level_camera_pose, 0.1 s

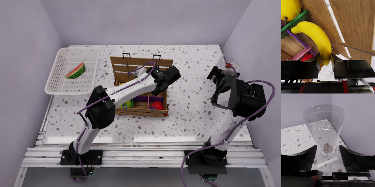R 472 770 581, 33 11 94, 94 2 -33, 86. L 80 731 461, -17 79 60, 55 -43 72, 34. Camera 850, 0 87 50, 100 0 0
R618692395533511594594502467086 L520683365483579560555457572034

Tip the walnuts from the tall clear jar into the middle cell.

R619695400533513593594501466087 L519687366484578560555457571019
